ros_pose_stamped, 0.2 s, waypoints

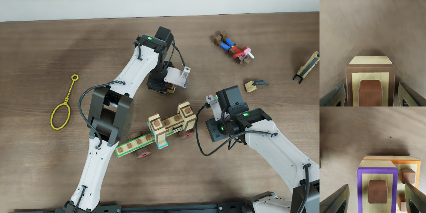R 265 -167 58, 24 9 -97, 33 -94 -1, 54. L 439 -4 14, -8 -24 -97, -95 31 0, 53. Camera 29 31 896, 35 -1 -94, -3 -100 0
right_pose: {position: {x: 0.2645, y: -0.1672, z: 0.0576}, orientation: {x: -0.978, y: -0.164, z: -0.125, w: 0.024}}
right_gripper: {position: 0.0536}
left_pose: {position: {x: 0.4386, y: -0.0038, z: 0.0141}, orientation: {x: 0.581, y: -0.804, z: 0.075, w: 0.103}}
left_gripper: {position: 0.0526}

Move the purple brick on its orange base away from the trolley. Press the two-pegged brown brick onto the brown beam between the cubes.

right_pose: {position: {x: 0.2647, y: -0.1671, z: 0.0576}, orientation: {x: -0.978, y: -0.163, z: -0.127, w: 0.020}}
right_gripper: {position: 0.0534}
left_pose: {position: {x: 0.4378, y: -0.0040, z: 0.0191}, orientation: {x: 0.582, y: -0.803, z: 0.077, w: 0.101}}
left_gripper: {position: 0.0532}
